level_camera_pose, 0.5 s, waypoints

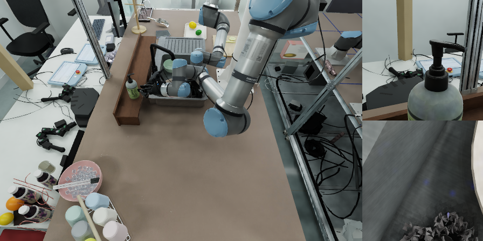R 108 980 897, 3 97 -23, -45 22 87, 56. L -240 799 809, -86 34 38, 40 0 91, 29. Camera 1003, 0 81 58, 100 -1 0
R527745474503597477455522587056 L440700452414534538540500591029

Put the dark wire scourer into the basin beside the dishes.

R527742475503597477455522587073 L440700452414534538540500591030
